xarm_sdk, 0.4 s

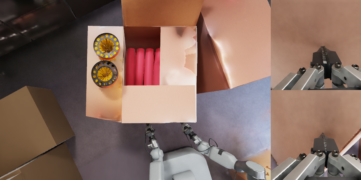R 470 -83 412, 87 33 -37, 46 -82 33, 0. L 538 204 422, 93 1 -37, 17 -90 40, 0. Camera 723 268 1794, 8 -2 -100, -24 -97 0
right.set_servo_cartesian([469.9, -83.2, 411.7, 137.9, -60.2, 67.3])
right.set_gripper_position(0)
left.set_servo_cartesian([537.6, 204.3, 422.2, 132.4, -56.8, 53.3])
left.set_gripper_position(0)

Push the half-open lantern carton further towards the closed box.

right.set_servo_cartesian([463.3, -80.6, 408.0, 138.7, -60.2, 67.2])
left.set_servo_cartesian([530.9, 207.3, 415.1, 133.5, -56.5, 52.7])
